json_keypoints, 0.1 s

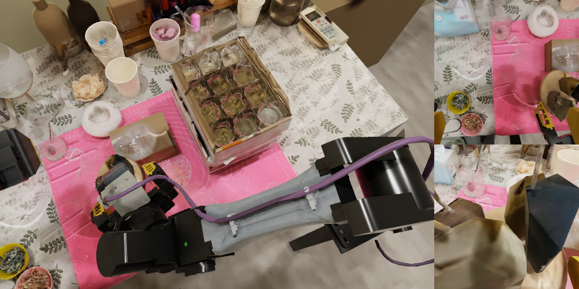R 244 181 107, 88 23 -42, 28 -96 5, 91. L 272 313 291, 43 -1 -90, 0 -100 1, 93. Camera 30 89 685, 35 -16 -92, -42 -91 0
{"right": {"points": [138.9, 153.5, 157.6, 229.1, 234.3, 104.7, 259.5, 128.1, 109.9]}, "left": {"points": [220.9, 314.3, 399.9, 272.1, 256.8, 291.9, 272.3, 369.8, 291.0]}}

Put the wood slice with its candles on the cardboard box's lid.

{"right": {"points": [171.7, 146.1, 191.8, 275.1, 209.9, 146.8, 288.6, 113.3, 146.7]}, "left": {"points": [220.8, 314.2, 400.0, 272.1, 256.7, 292.0, 272.3, 369.7, 291.1]}}
